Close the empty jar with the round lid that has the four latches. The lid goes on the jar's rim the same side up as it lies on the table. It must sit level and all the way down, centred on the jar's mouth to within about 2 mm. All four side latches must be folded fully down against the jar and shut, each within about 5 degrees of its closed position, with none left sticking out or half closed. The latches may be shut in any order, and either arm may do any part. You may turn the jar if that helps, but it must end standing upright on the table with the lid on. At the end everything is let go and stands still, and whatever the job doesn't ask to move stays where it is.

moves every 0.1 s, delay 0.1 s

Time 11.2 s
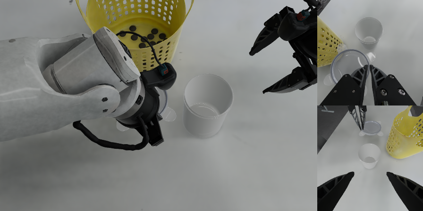C567 R547660337443582490481500598083e605612269 L500666318531594516546500411005e409590279

L523491506e523480512
L524494506501501500495e525477511
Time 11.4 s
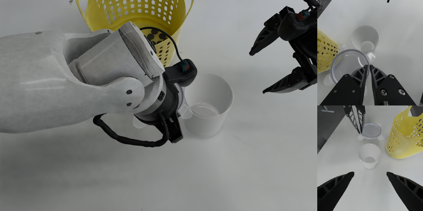C567 R547660337443582490481500598083e605612269 L505665318531594516546500411005e414589282

L529496507
L534497505
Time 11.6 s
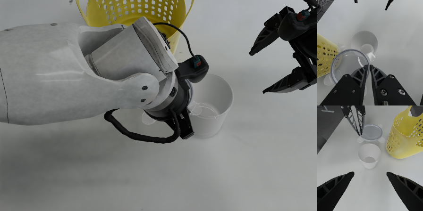C567 R547660337443582490481500598083e605612269 L511664319531594516545500411005e420584285

L523497506
L520500504e523484505
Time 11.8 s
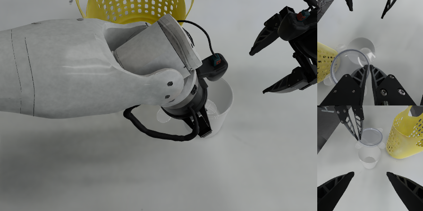C567 R547660337443582490481500598083e605612269 L517664320531594516545501411005e426582287

L519502504e524481504
L517501504
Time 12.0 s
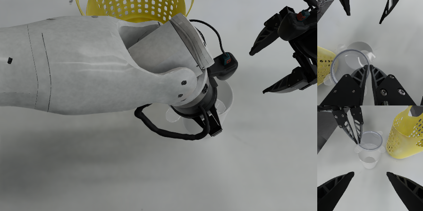C567 R547660337443582490481500598083e605612269 L522664321531594516545500411005e431580288

L513502504
L511502502
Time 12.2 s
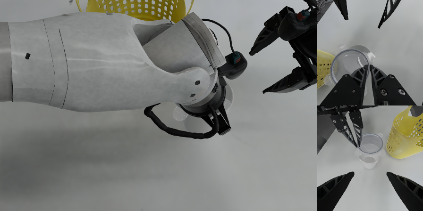C567 R547660337443582490481500598083e605612269 L524665321531594516545501411005e435579289

L509501502e515486499
L508500501e515483498
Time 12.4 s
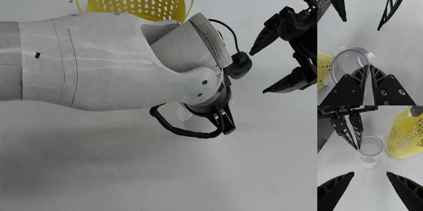C567 R547660337443582490481500598083e605612269 L526666321531594516545500411005e437578289

L506499503
L506501501
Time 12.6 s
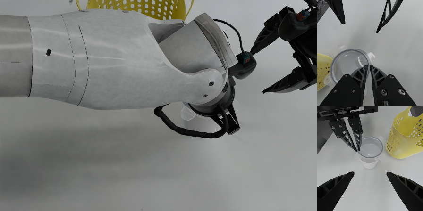C567 R547660337443582490481500598083e605612269 L528665322531594516545501411005e439575289

L507500500
L506500501e511490498
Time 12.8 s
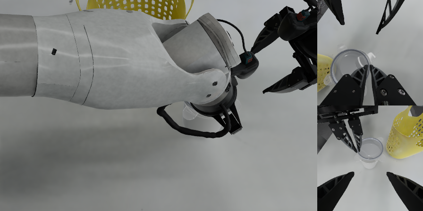C567 R547660337443582490481500598083e605612269 L529666322531594516545501411005e441575289

L505500501e511488497
L502499502
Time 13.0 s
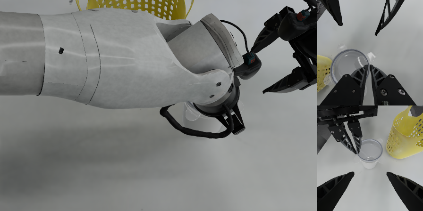C567 R547660337443582490481500598083e605612269 L530666322531594516545500411005e443573289

hold
L502499500
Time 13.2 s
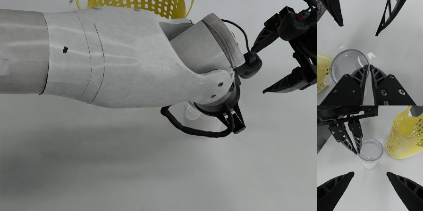C567 R547660337443582490481500598083e605612269 L530666322531594516545501411005e444572289

L502499499
L501499499
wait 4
L500502500
L500504500
L500505499
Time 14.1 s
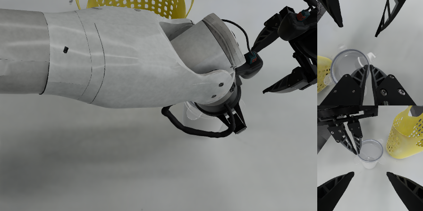C567 R547660337443582490481500598083e605612269 L530666322531594516545501411005e444572289

L500506499
L500506500e505496499
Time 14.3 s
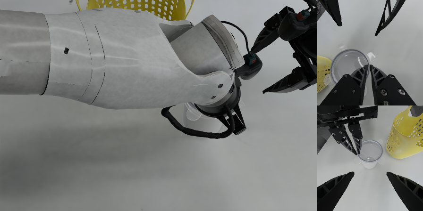C567 R547660337443582490481500598083e605612269 L531667322531594516545500411005e444572289

L499506500e506494499
L499504501
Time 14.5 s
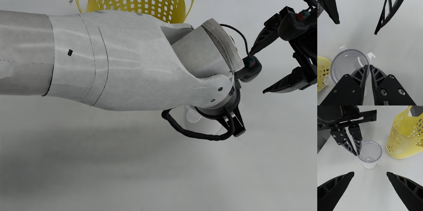C567 R547660337443582490481500598083e605612269 L531668322531594516545500411005e445572289

L499505501
L500506500
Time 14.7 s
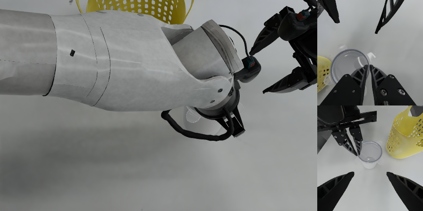C567 R547660337443582490481500598083e605612269 L530669322531594516545500411005e446572289

L500505500
L500504500
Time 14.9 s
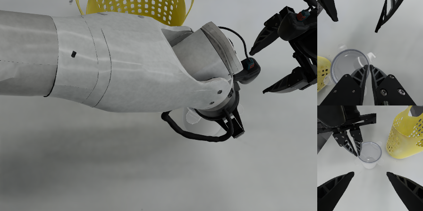C567 R547660337443582490481500598083e605612269 L530670322531594516545500411005e446572289

L499503501
L499503501
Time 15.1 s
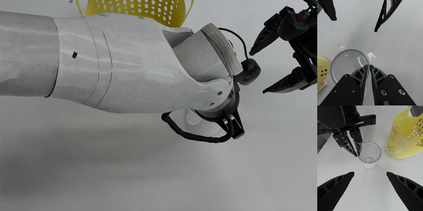C567 R547660337443582490481500598083e605612269 L531670321531594516545500411005e446572289

L499503501
L499504501e504497499
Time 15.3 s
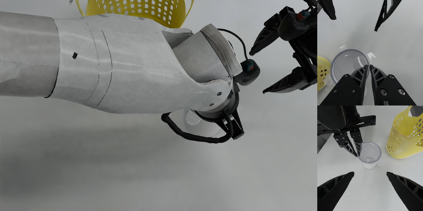C567 R547660337443582490481500598083e605612269 L530671321531594516545500411005e446572289

L499504502e505497499
L499504501
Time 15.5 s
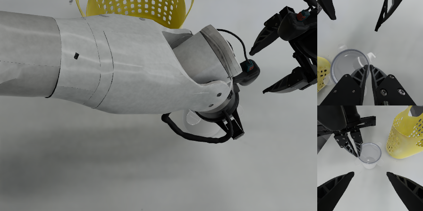C567 R547660337443582490481500598083e605612269 L531671322532593516545500411005e447572289

L500500500
L500500500
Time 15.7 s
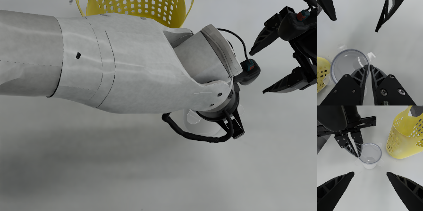C567 R547660337443582490481500598083e605612269 L531671322532593516545500411005e447571289

hold
hold
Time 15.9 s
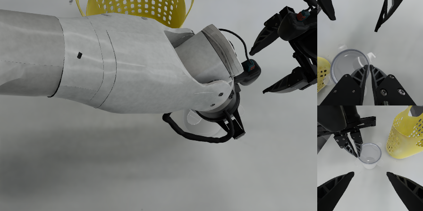C567 R547660337443582490481500598083e605612269 L531671322531594516545500411005e447571289

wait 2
R497502500 L500501500500500499514
R494505499 L500500500500500499512
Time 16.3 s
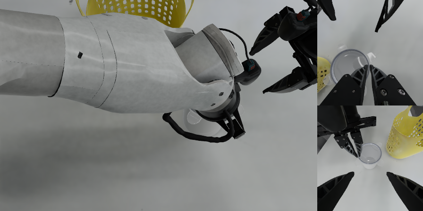C567 R547660337443582490481499598083e605612269 L531671322531594516545500411006e447571289

R491507498 L499496500500500500509
R491508497e501492501 L500491499
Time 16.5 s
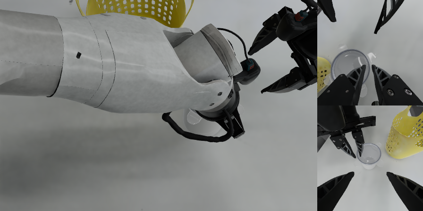C567 R546661337443582490482499598083e605612269 L531671322532593516545500411016e447571289

R491507497e502490502 L493487503501504496540
R494506497 L485486507503508492540
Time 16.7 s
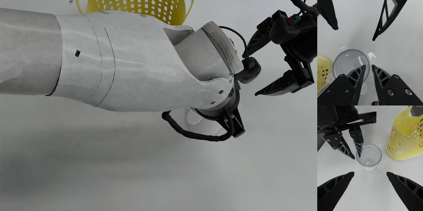C567 R544663337443581490482499598083e605611269 L530669322533593516544500410023e445570288

R492505498 L477493510503509492540
R492506498 L476499507502509492532
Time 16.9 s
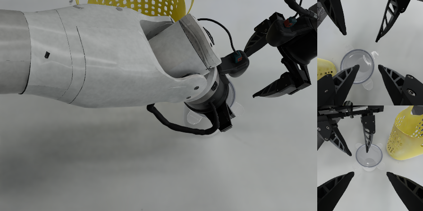C567 R543664337443582490482499598083e605610269 L527666324539591516538500407056e439570287

R492507497 L477502507502508492520
R493506497e500493502 L481503506501507494508
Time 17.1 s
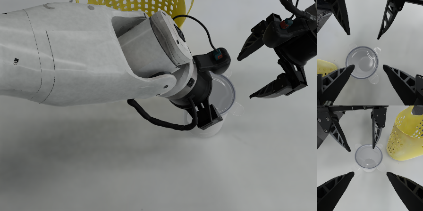C567 R542665336443582490482499598083e605610269 L522666326545588515532500405078e432571286

R494505497e501491502 L485503503501506495500
R498502499 L491501503501502497500e486508497
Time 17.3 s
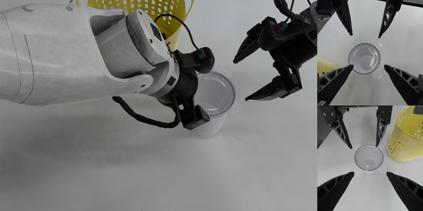C567 R540666336443581490482500598083e605609270 L518667327549586513527500404081e428572285

R497501499 L493502502500502498500e488509498
R496501499 L495501501501504497500
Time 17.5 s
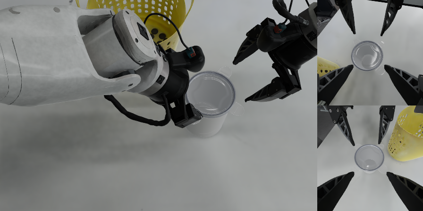C567 R540666336443582490482500598083e605608270 L516667328550585513526500404081e425572284

R496501498 L493500504501502497500
R496502498e500493502 L493501503500502497500
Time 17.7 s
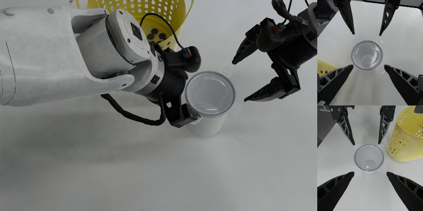C567 R540666336443582490482499598083e605608270 L515667328553584512523500403081e423574284

R497502498e500492502 L495501502500502498500
R499501499 L494501503501501498500
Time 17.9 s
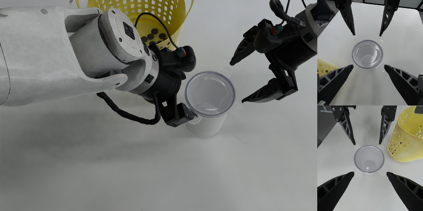C567 R539667335443581490482500598083e605607270 L514668329554583511521499402081e422574283

L496500502501502498500
R497501499 L494502501500502498500
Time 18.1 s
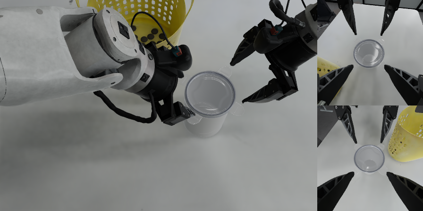C567 R539667335443582490482500598083e605607270 L513668329555582512520500402081e421575283

R497501499 L497501501
R498500499 L498501502
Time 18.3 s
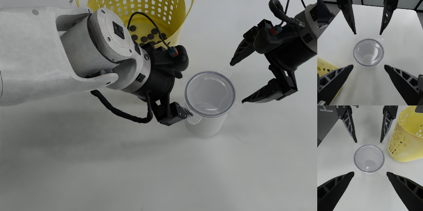C567 R539667336443582490482499598083e605607270 L512668330556582511519500402081e420575283

R498500499e500495502
R498500499e500495502
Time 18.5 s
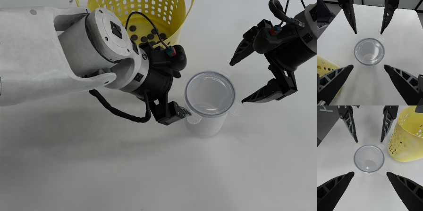C567 R538667335443582490482500598083e605606270 L511668330556582511519500402081e420575282

hold
hold
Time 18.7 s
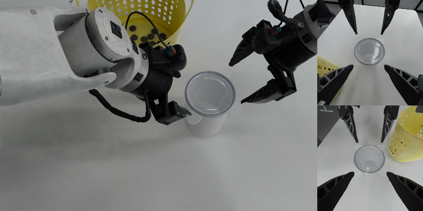C567 R538667335443582490482500598083e605606270 L511668330557582511519500402081e420575282

hold
hold
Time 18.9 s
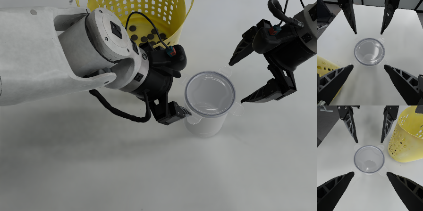C567 R538667335443582490481499598083e605606270 L512668330557582511519500402081e420575282

hold
hold
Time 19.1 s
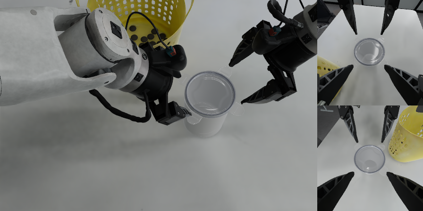C567 R538668335443582489481500598083e605606270 L512668330557582511519500402081e420575282

hold
hold
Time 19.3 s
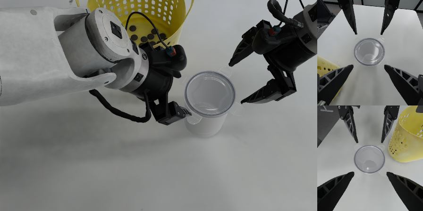C567 R538667335443582490481500598083e605605270 L512668330557582511519500402081e420575283

hold
R498507500500499499500 L502505500
R495513500500498499500 L505511500500498500500
R497515500 L504513500
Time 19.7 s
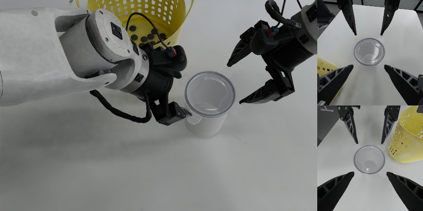C567 R537668335444582489480499598083e604606271 L512669330557582511520500402081e421576283

R500513500 L503511500
R501511500 L501507501
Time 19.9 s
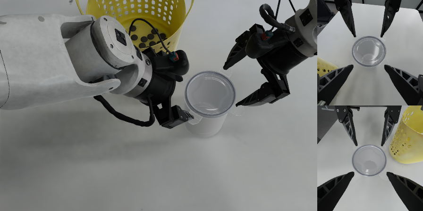C567 R536671335444582489479499598083e603607272 L513672330557582511521499402081e421577284

R500510500 L501506500
R500510499 L500505500
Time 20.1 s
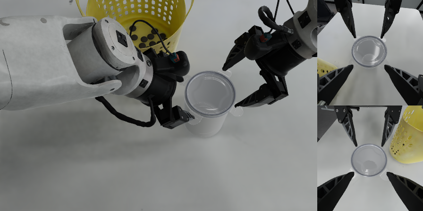C567 R536672335444582489479499598083e603607272 L513673330557581512521500402082e422578284

R500510499 L500504500
R499509498499500500491 L499504500
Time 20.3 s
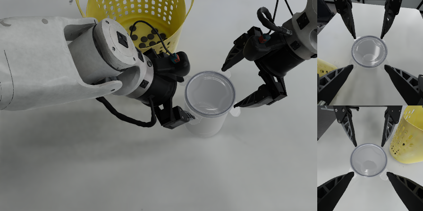C567 R536673336443582489479499598083e603607272 L513673330557581512521500402082e422578284

R498509498499500500491e499496502 L500504499
R499508497499500499488e500495502 L500505499
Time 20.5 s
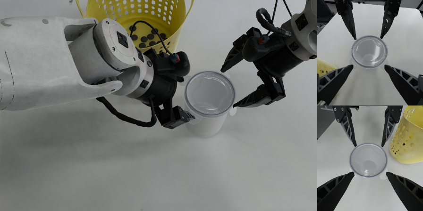C567 R535674336443581489480499598078e603607272 L514673330557581512521500402082e422579284

R500505497500500499492 L501507499
L501506499
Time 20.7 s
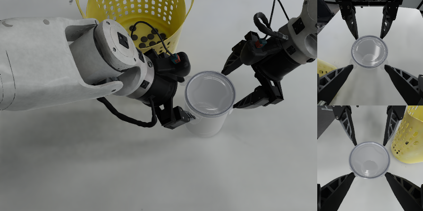C567 R535676335444582488479500598072e603607273 L514674330557581512521500402082e422579285

R500500500500500500494 L501505499500500501492
R500500500499500500495 L502504500500500500492
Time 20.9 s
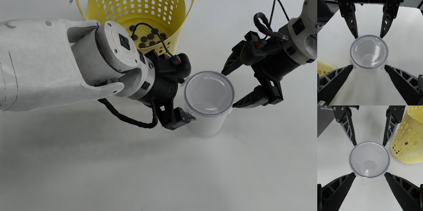C567 R535676335444582489479499598070e603607272 L514675330557581512521500402082e423579285

R500501500 L503503501500500500485
L503502501500500500489
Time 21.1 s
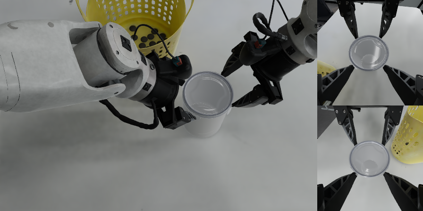C567 R535676335444582488479500598066e603607273 L514676330557581512521500402074e423580285

L502501500500500500492
L502501499500500500494
